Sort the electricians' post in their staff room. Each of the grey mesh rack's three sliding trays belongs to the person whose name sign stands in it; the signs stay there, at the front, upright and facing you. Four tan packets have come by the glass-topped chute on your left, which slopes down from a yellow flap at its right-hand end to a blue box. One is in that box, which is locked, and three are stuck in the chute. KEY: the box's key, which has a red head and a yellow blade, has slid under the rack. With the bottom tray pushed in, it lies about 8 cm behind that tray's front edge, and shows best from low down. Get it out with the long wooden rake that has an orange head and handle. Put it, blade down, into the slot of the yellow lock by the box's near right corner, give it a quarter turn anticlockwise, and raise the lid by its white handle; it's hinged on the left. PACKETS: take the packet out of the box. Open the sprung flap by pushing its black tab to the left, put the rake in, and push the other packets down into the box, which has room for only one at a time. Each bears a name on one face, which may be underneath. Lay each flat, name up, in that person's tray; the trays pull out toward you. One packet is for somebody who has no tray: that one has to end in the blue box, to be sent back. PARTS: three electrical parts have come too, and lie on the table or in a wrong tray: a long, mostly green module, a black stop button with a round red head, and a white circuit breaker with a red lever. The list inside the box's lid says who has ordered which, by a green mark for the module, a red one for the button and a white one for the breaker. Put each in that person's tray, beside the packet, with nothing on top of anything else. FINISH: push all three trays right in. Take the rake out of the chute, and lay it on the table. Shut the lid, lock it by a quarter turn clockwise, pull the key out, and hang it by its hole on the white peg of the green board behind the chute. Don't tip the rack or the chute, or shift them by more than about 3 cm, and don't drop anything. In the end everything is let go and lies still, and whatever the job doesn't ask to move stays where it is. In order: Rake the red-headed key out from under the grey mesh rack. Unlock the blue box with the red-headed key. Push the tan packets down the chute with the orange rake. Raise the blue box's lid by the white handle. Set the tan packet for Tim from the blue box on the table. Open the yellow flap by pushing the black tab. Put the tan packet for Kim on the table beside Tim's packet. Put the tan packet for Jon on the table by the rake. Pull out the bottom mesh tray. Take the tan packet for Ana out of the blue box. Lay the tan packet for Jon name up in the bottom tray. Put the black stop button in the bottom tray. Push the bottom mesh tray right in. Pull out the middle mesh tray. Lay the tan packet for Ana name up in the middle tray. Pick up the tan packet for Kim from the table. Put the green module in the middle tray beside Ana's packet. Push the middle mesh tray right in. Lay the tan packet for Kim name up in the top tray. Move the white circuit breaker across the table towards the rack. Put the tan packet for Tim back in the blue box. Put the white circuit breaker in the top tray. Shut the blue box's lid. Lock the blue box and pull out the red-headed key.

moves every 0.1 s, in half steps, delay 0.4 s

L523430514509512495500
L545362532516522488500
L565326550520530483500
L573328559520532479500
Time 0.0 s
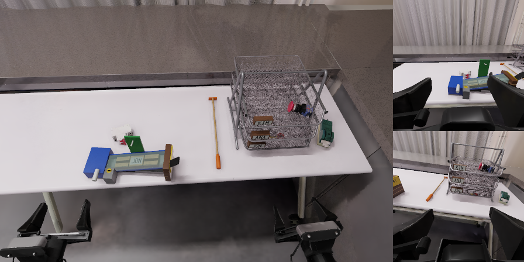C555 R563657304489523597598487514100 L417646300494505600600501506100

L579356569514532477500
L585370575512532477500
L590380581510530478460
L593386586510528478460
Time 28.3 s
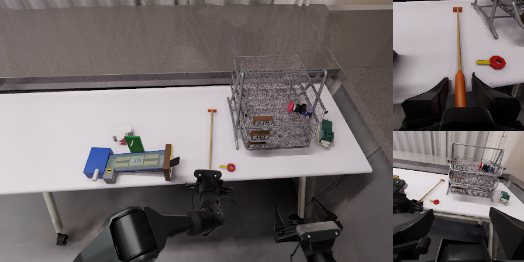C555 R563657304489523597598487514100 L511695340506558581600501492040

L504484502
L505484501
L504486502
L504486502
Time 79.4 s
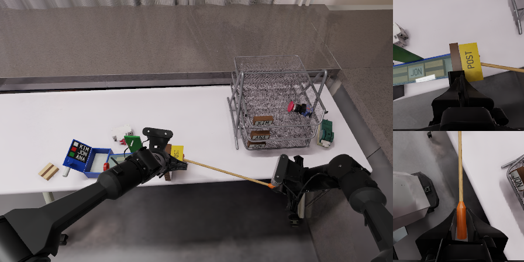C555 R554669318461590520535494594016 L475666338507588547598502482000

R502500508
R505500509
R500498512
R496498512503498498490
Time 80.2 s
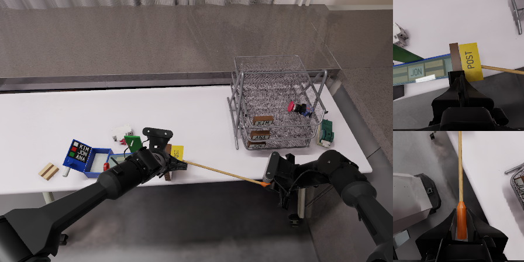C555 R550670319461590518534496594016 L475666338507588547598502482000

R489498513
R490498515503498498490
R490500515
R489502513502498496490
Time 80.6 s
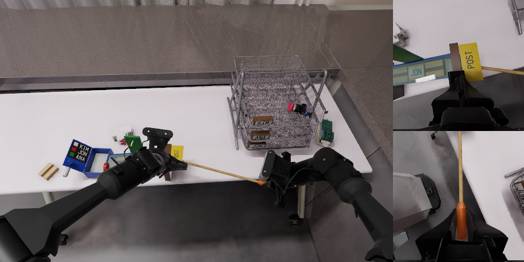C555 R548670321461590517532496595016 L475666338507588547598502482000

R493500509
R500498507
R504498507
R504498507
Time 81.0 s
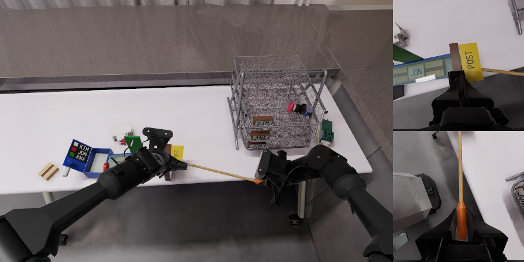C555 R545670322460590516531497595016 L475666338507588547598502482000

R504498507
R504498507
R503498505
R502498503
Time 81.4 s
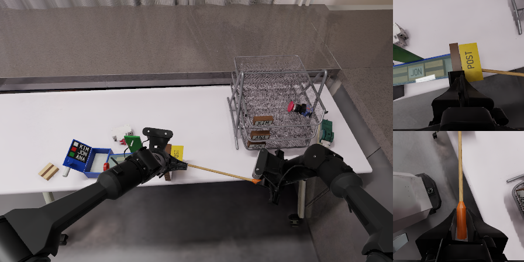C555 R545670322461591516530497595016 L475666338507588547598502482000

R502498503
hold
hold
hold
hold
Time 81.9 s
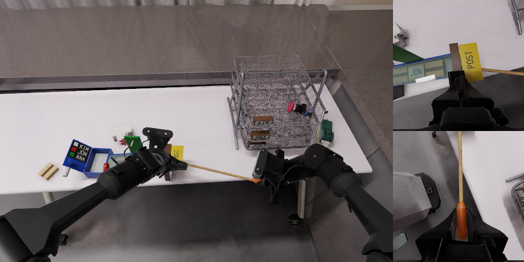C555 R545670322462591516530496595016 L475666338507588547598502482000

L517476509502500496500
L535454516506500494500
L526434512503502501500
L510430501497506507500
L452450494488526526500
L401468489480542540500
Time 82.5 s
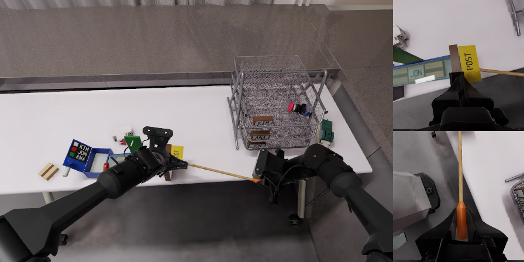C555 R545670322462591516530496595016 L476662340508587549598501483000

R499496503 L370484489477558544500
R499494505503500501490 L366490487476566542500
R485492518504496500490 L378504487477572535500
R471490529503492498490 L384516485475574529500
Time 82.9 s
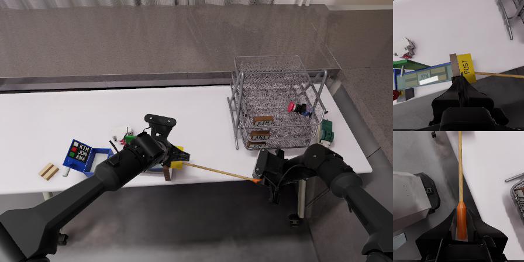C555 R545670322462591516530496595016 L471654340503589545595511472000

R460492535502492499490 L390530484477576523500
R453494535499492498490 L394540482476578519500
R450496530499494498490 L399542479479578512500
R451496527499494498490 L403540474482578509500
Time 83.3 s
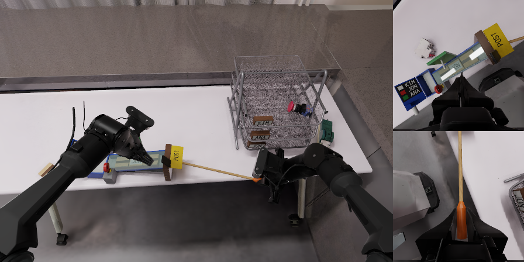C555 R544670324463591517528493596016 L448653340497594534574525438000

R450496525500494500490 L408536478486578504500
R450496525502494499490 L413534487491578501500
R449494524502494499490 L432548519491566496540
R447492525502494499490 L450568549489554493540
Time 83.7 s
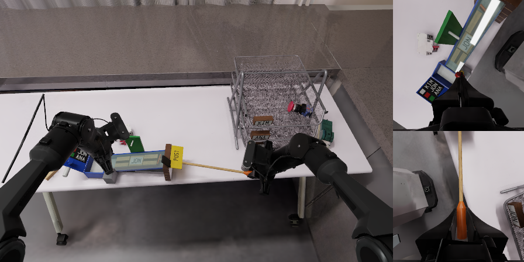C555 R537669329464592514523494597016 L427658338498597526539524411000

R448492526502494499490 L480578563488532491540
R447492525501494497490 L503578563488516488525
R451492520501494497490 L517570548488506488512
R453494514501494497490 L522562533490500487500
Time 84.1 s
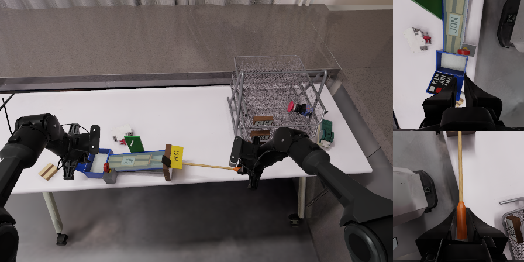C555 R530670333465593512518494598016 L411664340503598520502520402032

R462500506 L523538514493500488500
R468504501499498498490 L524520502493500488500
R481500500 L527506498496500489500
R489496502 L526500496497498490500
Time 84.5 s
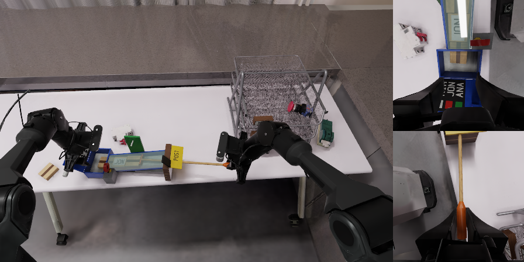C555 R522671337467594510515495599016 L408676349505599514494514401057

R497494499 L526500496498498489500
R499494498 L526500496497498490500
R499494498 L525500495497498490500
R500494500 L525500495497498490500
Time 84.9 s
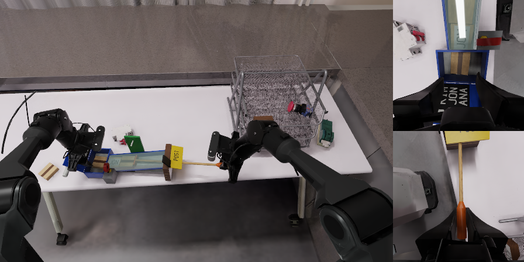C555 R518672337467594509515496599016 L408678350505599513494513401057

R500494500 L521500497497498490500
R500494500 L514500496498500492500
R500494500 L507500496
R500496500 L502500496
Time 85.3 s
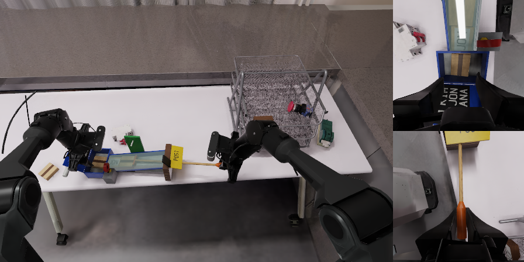C555 R518672337467594508515496599016 L409678350507599513495514401057

hold
hold
hold
L503520501489508502500
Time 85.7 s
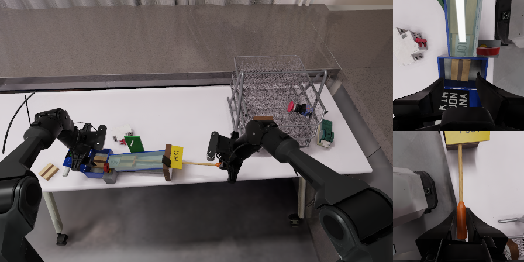C555 R518672337468594509515496599016 L411678350510599513496513401057

L508540505479516501500
L507556503479516501500
L506560499484514500500
L502552496492508502500
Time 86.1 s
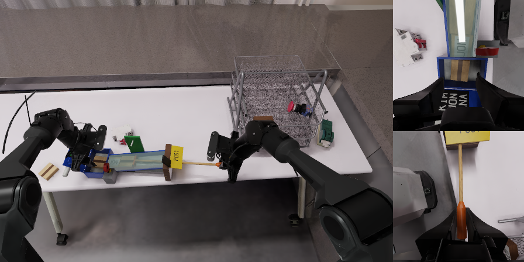C555 R518672337468594509515495599016 L411679350510599511495512401057

L500542500497504502500
L499524503
L500512500
L500510500
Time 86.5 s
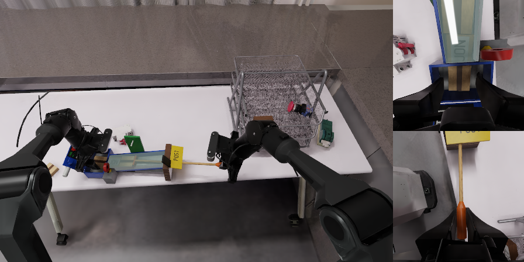C555 R518672337468594509514495599016 L412689350512599500489502401057

L500510500
L500510500
L500508500
L500508500501502502494
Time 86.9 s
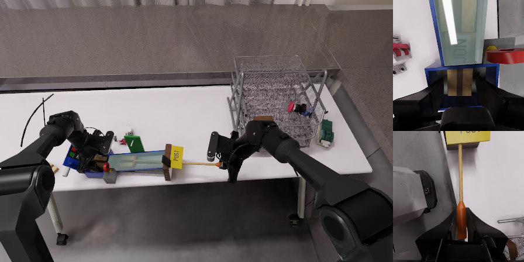C555 R518671337468594509514495599016 L412690351512599500489502401057

L500504500501502502494
L500500500501502502488
L499498498501502502488
L500496496500500500488
L500496496500500500488
L500496496500500500494
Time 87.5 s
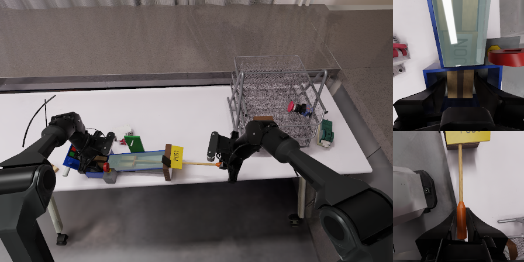C555 R518671337468594509514495599016 L412692351511599501488502401047

L500496496500500500494
L500496496500500500494
L499496498500500500504
hold
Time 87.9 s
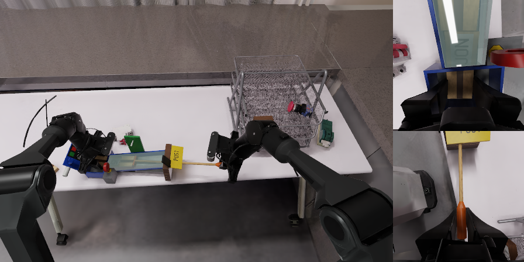C555 R518671337468594509514495599016 L413692351511599501487503401041

hold
hold
L495488491497500499500
L490480480493500500500
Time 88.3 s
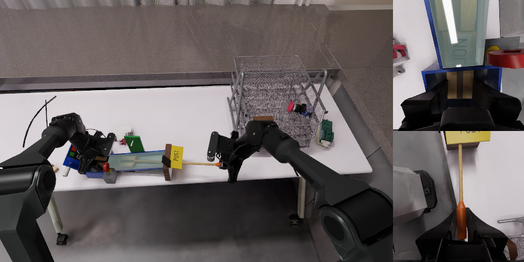C555 R518671337468594509514495599016 L413692351511599501487502401041

L490446487509498499500
L492416498526498501500
R499498503 L475378505537484504500
R499496503 L461358509543470505500
R482498509501498502490 L444350501540454501500
R467498515 L437352491539444500500
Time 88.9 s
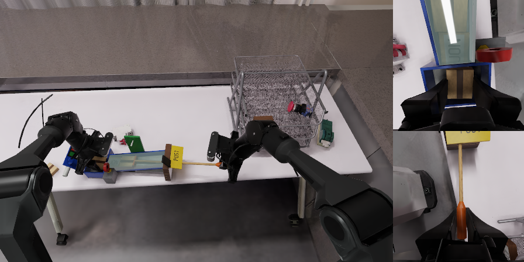C555 R518671337468594509514495599016 L412685348510599504487505401041

R453502519504496502490 L411374483532426495500
R449508519 L389394482529410490500
R450512518503498501490 L363432489521396485500
R451512520503498501490 L348458495519390482500
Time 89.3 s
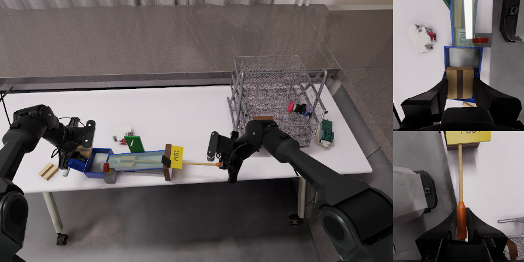C555 R517671337467594509513495599016 L404660348505596528504528404041

R457512518 L339488500515390479500
R465512516 L335512501512392477500
R478508513504498500490 L337546504507402477500
R485504514 L344568507503410477500
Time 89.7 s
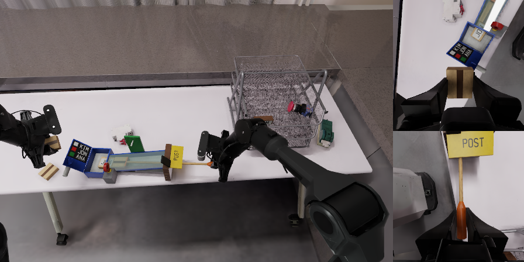C555 R509673338467594507511496599016 L385646342493593537553534423041

R491502512 L363594512497426479500
R493502511 L378612517493440481500
R493502511 L403620513492454484500
R493500511 L419618509491462485500
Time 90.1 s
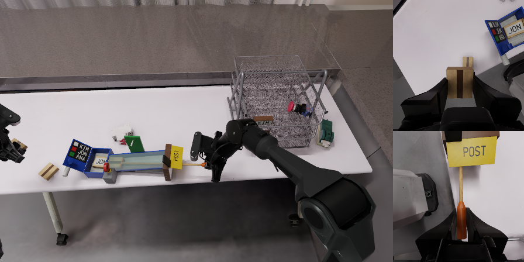C555 R506674338467594506511497599016 L361652339486594531590525464041

R494500510 L439604506493470488500
R498500508 L448592503495476491500
R500500507 L464574503498482497500
R500500504 L474558506503488501500
